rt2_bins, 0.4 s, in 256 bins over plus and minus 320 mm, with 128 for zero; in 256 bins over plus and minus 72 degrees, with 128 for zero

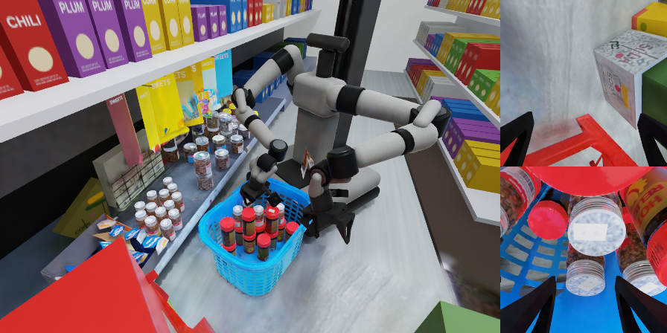R 365 64 89, 5 -26 -96, 96 29 -2, 51. L 341 422 210, -5 47 -88, -22 86 47, 89. Camera 781 687 761, -45 -69 -56, -84 55 0

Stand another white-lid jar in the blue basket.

0 124 136 138 129 133 120 107 128 128 128 128 128 128 2
